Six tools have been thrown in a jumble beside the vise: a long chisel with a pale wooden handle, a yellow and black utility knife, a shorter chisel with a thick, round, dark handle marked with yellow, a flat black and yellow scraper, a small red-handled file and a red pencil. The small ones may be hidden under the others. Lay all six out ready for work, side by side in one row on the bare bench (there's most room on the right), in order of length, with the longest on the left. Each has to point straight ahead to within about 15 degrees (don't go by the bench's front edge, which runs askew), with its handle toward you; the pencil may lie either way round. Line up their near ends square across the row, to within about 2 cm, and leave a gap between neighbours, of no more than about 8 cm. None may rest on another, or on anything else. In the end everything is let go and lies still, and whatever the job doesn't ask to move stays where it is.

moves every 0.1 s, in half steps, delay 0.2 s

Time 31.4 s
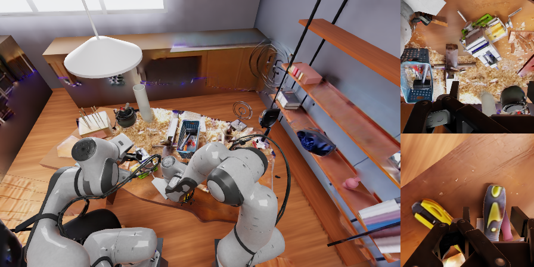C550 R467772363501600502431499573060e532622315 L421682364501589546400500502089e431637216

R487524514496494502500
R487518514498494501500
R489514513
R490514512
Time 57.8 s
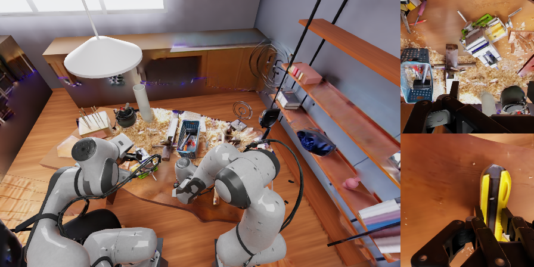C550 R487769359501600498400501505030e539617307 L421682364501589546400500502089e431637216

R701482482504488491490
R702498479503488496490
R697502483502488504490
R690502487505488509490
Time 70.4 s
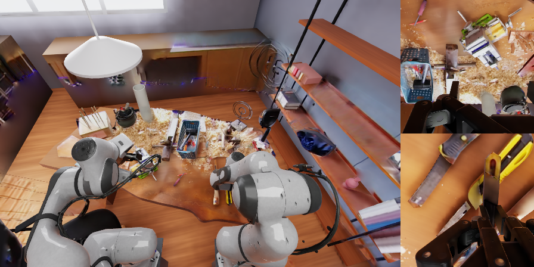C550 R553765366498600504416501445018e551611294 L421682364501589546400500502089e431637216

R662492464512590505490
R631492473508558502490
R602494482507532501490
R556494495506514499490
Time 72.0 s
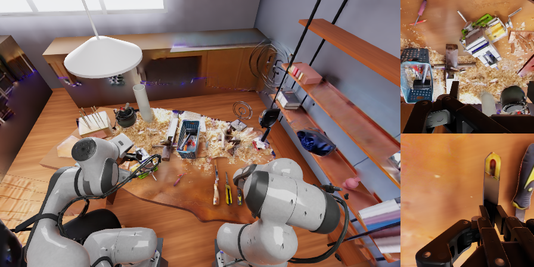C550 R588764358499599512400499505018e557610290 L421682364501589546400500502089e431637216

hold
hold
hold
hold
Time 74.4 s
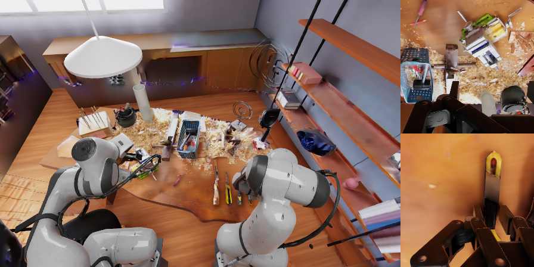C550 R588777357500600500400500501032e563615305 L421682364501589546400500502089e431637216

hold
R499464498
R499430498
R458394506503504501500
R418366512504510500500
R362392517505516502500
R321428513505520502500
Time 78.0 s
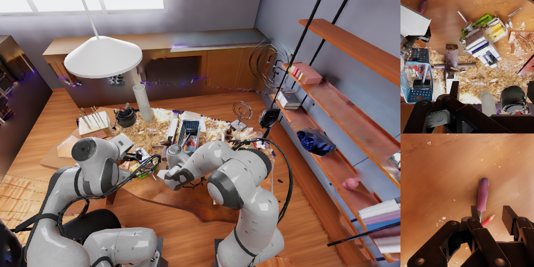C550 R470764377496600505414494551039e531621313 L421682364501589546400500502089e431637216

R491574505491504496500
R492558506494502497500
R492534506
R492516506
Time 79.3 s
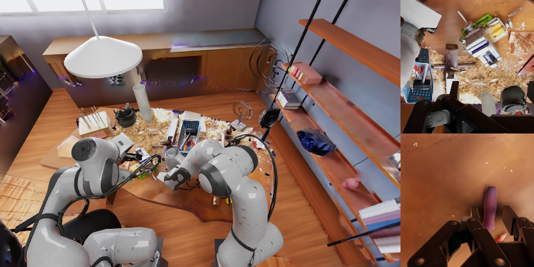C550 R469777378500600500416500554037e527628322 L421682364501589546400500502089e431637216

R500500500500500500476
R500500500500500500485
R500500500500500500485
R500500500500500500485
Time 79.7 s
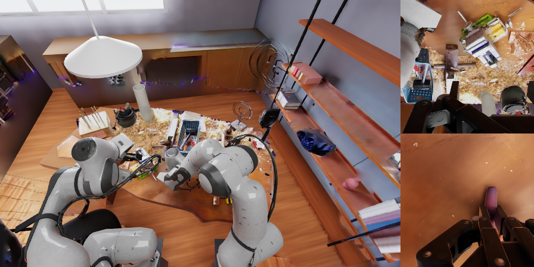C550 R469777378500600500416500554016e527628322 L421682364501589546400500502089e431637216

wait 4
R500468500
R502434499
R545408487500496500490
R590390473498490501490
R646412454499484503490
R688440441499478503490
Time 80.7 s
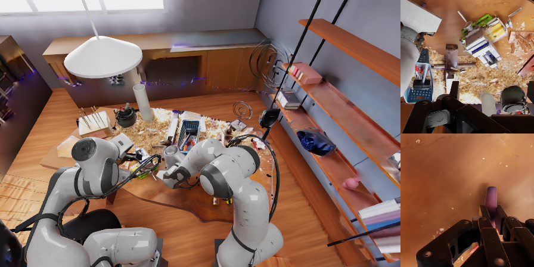C550 R471772379502600500416501554016e529626319 L421682364501589546400500502089e431637216

R709468429499472503490
R707484426500468504490
R701488427503466505490
R699488431505464504490
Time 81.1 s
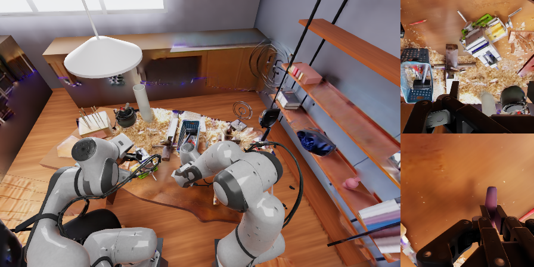C550 R495764374502600498411503545016e538617307 L421682364501589546400500502089e431637216

R697486436506464503490
R695486437509462504490
R694486440509462504490
R693488438509462504490
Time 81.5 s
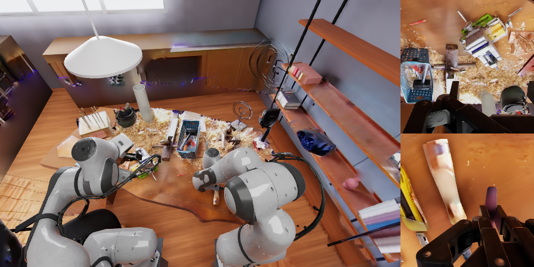C550 R529765365502600497404503526016e546612296 L421682364501589546400500502089e431637216

R693488441508464502490
R689490442508466502490
R687492443510468502490
R688494445509470500490
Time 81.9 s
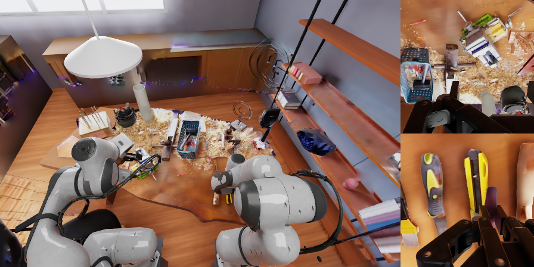C550 R558765358501600498400501510016e552610288 L421682364501589546400500502089e431637216

R680494447509474500490
R673494451508480498490
R634496463506486499490
R604496474506490499490
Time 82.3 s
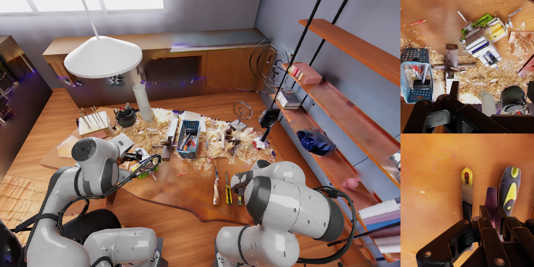C550 R586764350500600500400500499016e558610285 L421682364501589546400500502089e431637216

R560500489504492498490
R530502497504492498490
R513504500502494499490
R507504501502494499490
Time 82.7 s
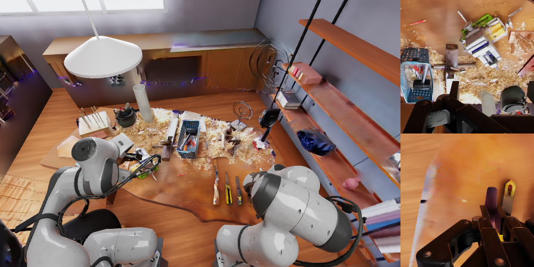C550 R598764346500600501400500497016e561610284 L421682364501589546400500502089e431637216

R507502501
R507502501
R507500501
R504500500
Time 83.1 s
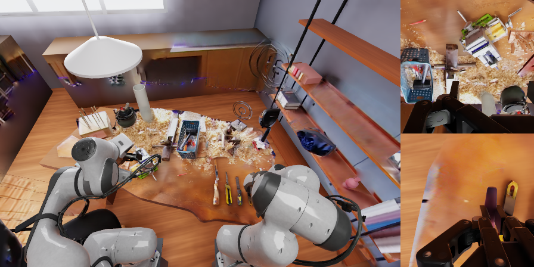C550 R599764346500600501400500494016e561610285 L421682364501589546400500502089e431637216

hold
hold
hold
R496502500
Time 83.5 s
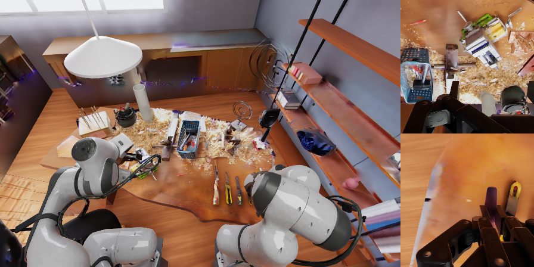C550 R600764347501600502400501493016e561610285 L421682364501589546400500502089e431637216

R497502499
R496500497
hold
hold
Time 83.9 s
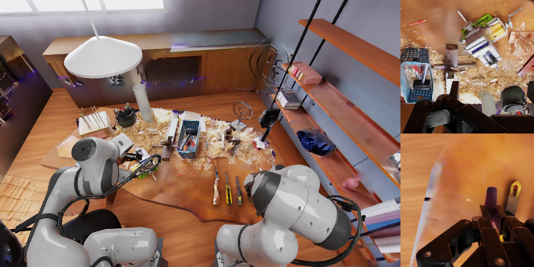C550 R600764347501600502400501494016e561610286 L421682364501589546400500502089e431637216

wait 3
R500522500500510500490
R500548500498518501490
R500564500498514501490
R500574500494508501490
R499566503493502499490
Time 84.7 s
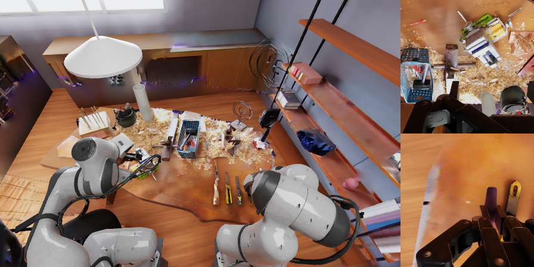C550 R599766346500600503400500499016e562611288 L421682364501589546400500502089e431637216

R502554508493500499490
R504536512
R505522513
R507512512
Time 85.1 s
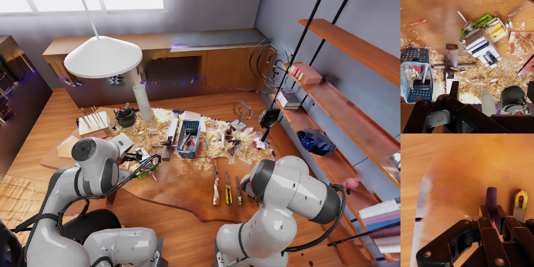C550 R598775345500600501400500502016e564613299 L421682364501589546400500502089e431637216

R506506511
R506504511499498498514
R505502509499498498514
R504504507499498498514
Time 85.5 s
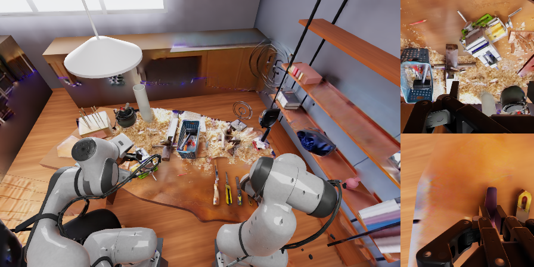C550 R599776345500600500400500502016e564614302 L421682364501589546400500502089e431637216

R502504504500498500505
hold
hold
hold
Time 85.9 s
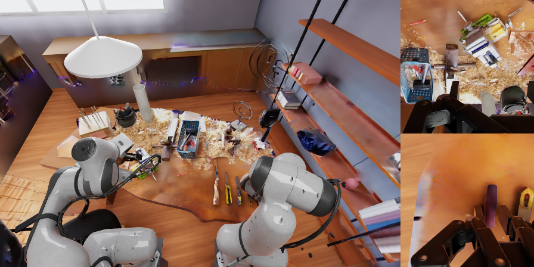C550 R599776346500600500400500501030e565615302 L421682364501589546400500502089e431637216

hold
hold
hold
hold
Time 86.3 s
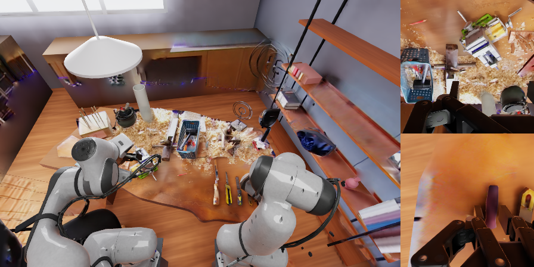C550 R599777346500600500400500501030e565615303 L421682364501589546400500502089e431637216

R498464501
R500430500
R461396512500518500500
R418370525501536502500
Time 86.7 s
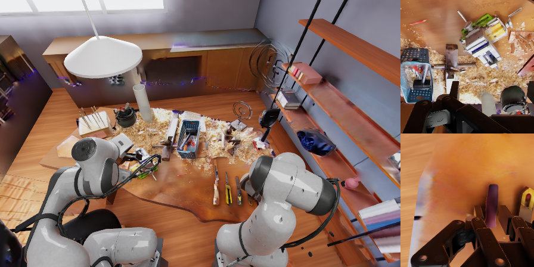C550 R600775347501600500400501500030e563614299 L421682364501589546400500502089e431637216

R364394538504558503500
R328428544504574503500
R313466540502586504500
R314490538498596505500
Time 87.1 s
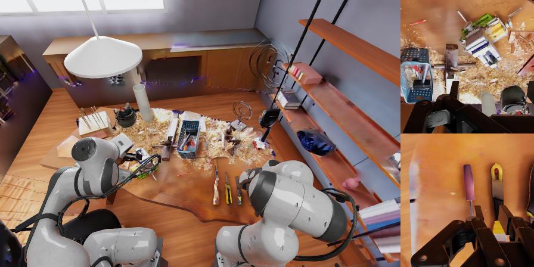C550 R590762354500600501402500518030e559610287 L421682364501589546400500502089e431637216

R319502539497602506500
R327504545497604506500
R329506553498602505500
R331508561498600505500
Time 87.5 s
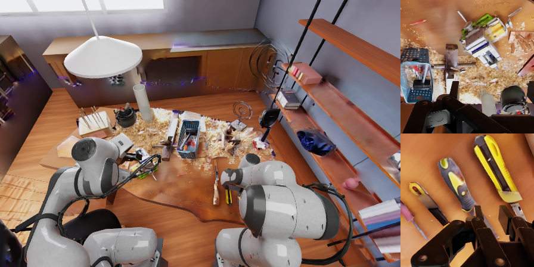C550 R558759362498600503424496565030e552609284 L421682364501589546400500502089e431637216

R326512565497592506500
R325514568497584506500
R322516570496560505500
R321518572495536503500
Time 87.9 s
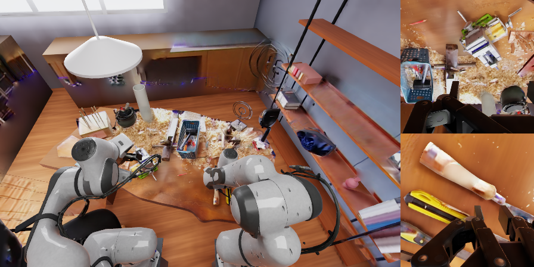C550 R531759371497600505461494592030e547611291 L421682364501589546400500502089e431637216

R323520572495520498500
R326520572494512497500
R335520572493508495500
R341520571494506494500
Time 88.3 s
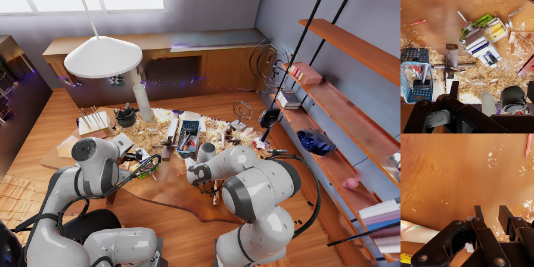C550 R502759381494600506474492596030e542614302 L421682364501589546400500502089e431637216

R378518560494504494500
R411518550496504493500
R460516535496504493500
R493512524497504490500
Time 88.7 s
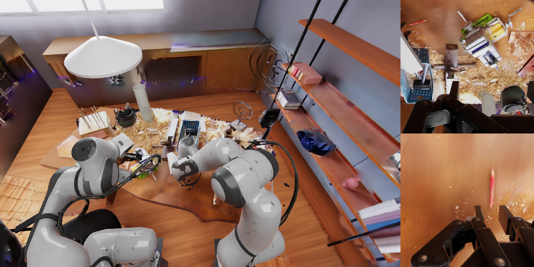C550 R478761389493600505474494596030e536620313 L421682364501589546400500502089e431637216

R513506516499504489500
R519502510499504489500
R520500508500504491500
R521500505500504491500
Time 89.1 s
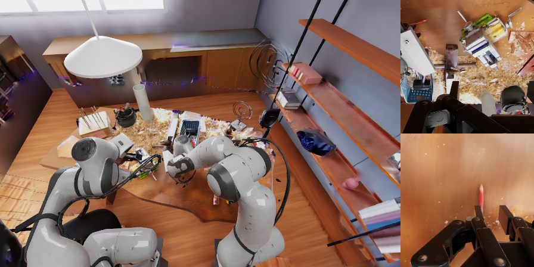C550 R475762391492600504475494597030e534623317 L421682364501589546400500502089e431637216

R515500503500504491500
R510500502500502496500
hold
hold
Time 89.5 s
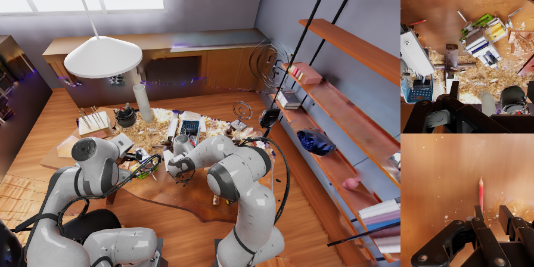C550 R477762392496600504476496597030e533623317 L421682364501589546400500502089e431637216

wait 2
R501518497499496498500
R501538497498494496500
R499558498495494496500
R498570501495496496500
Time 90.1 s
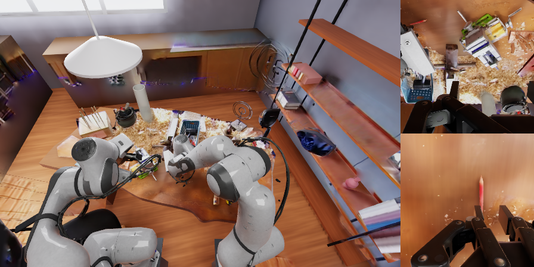C550 R477763392497600504476496597030e533623318 L421682364501589546400500502089e431637216

R494570506
R493566508497500499500
R490554510
R490542510
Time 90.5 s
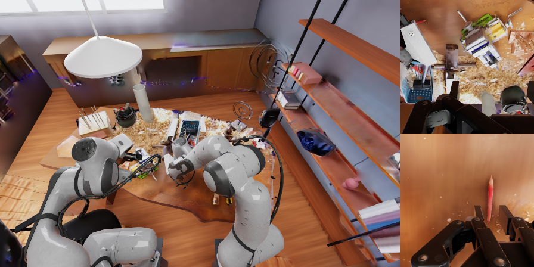C550 R479771391501600500473500596030e531627322 L421682364501589546400500502089e431637216

R490526510
R491514509
R491506509
R492502506
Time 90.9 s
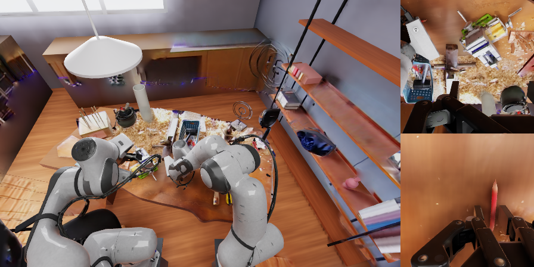C550 R478777391501600499474501596030e529630326 L421682364501589546400500502089e431637216

R494502506
R496502502
hold
hold
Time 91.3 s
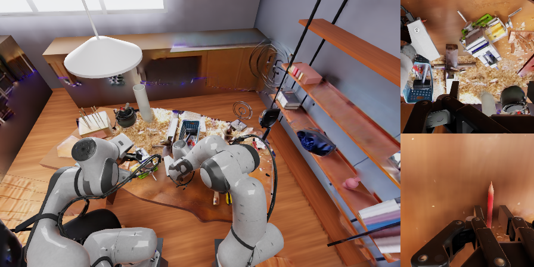C550 R477778392500600500474500596030e529631326 L421682364501589546400500502089e431637216

hold
hold
hold
R502500499499500498471
R502500499499500498471
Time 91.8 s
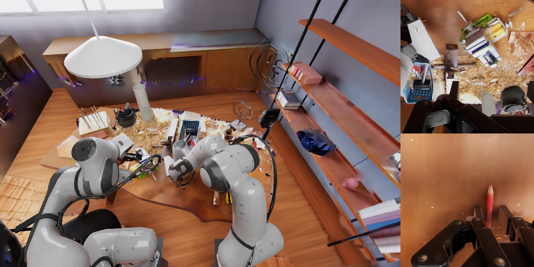C550 R477778392500600500474499596030e529631326 L421682364501589546400500502089e431637216

R502500499499500498475
R501500497499500498486
R501500497499500498495
R501498497497500499495
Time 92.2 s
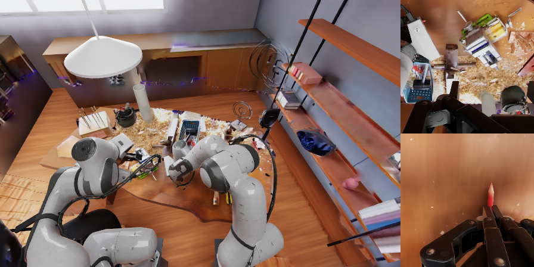C550 R477778392500600501474499596006e529631326 L421682364501589546400500502089e431637216

R502498499497500499495
R502498499
R500498500
R500500500
R497500499
R497468499
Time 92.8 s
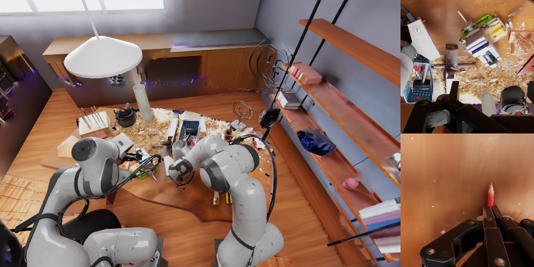C550 R478778392501600500474500596006e529631326 L421682364501589546400500502089e431637216

R497436499
R537410485
R581390468
R633412447
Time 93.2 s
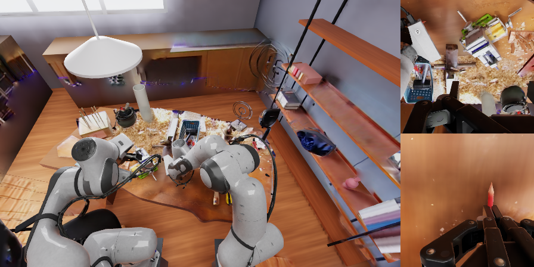C550 R477775393501600500474501596006e530630325 L421682364501589546400500502089e431637216

R673442429
R690468415
R691484412502496504495
R688490416505476504495
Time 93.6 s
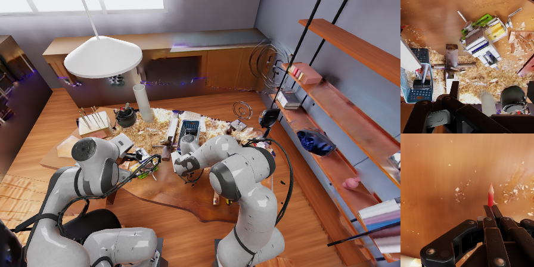C550 R494765389502600498474502597006e537621315 L421682364501589546400500502089e431637216

R685490418505460504495
R680488420505440504495
R677486424505428504495
R673486426505416504495
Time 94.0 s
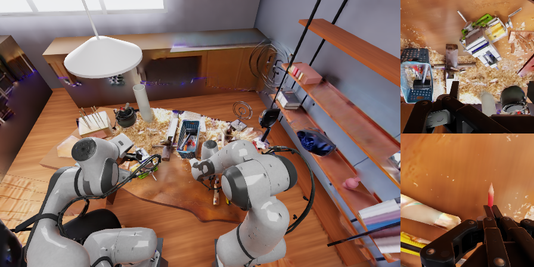C550 R523765379502600497463504593006e545615306 L421682364501589546400500502089e431637216

R670486428505410504495
R666488430505406504495
R663490431505404504495
R664490433506404503495
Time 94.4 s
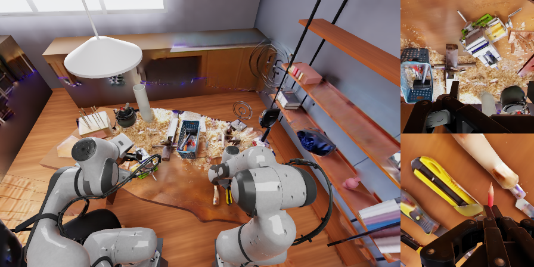C550 R553765368502600496425504566006e552612297 L421682364501589546400500502089e431637216

R665492435506406503495
R667492434506412503495
R669494435505418502495
R662494439506436499495
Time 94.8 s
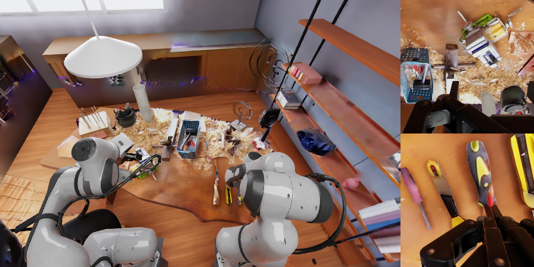C550 R579765359501600496403502525006e557611292 L421682364501589546400500502089e431637216

R656496444506450499495
R625496458505468497495
R597498473505480497495
R557502488504488498495
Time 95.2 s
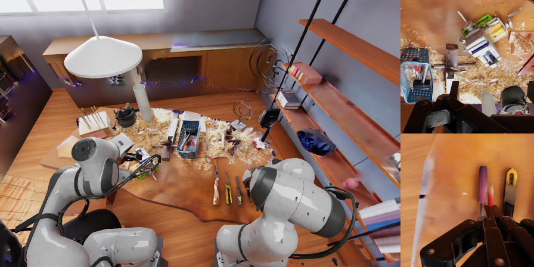C550 R601765350500600497400500501006e562611290 L421682364501589546400500502089e431637216

R529504498504492498495
R513504502
R506504503
R506502503
